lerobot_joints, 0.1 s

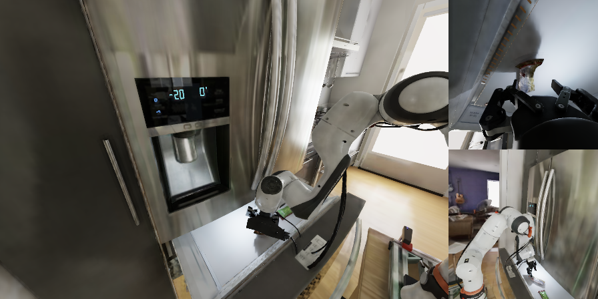R joints -21 33 30 -128 -76 147 135, 543 69 -127, 24 -27 -93, 88 46 9, 84. Camera 265 549 514, 67 -61 -41, -68 -73 -3
{"j1.pos": -21.2, "j2.pos": 33.0, "j3.pos": 30.0, "j4.pos": -127.8, "j5.pos": -75.8, "j6.pos": 147.5, "j7.pos": 135.3, "grip.pos": 100}

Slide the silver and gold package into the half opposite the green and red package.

{"j1.pos": -24.8, "j2.pos": 31.5, "j3.pos": 30.0, "j4.pos": -130.0, "j5.pos": -76.3, "j6.pos": 151.4, "j7.pos": 128.6, "grip.pos": 100}
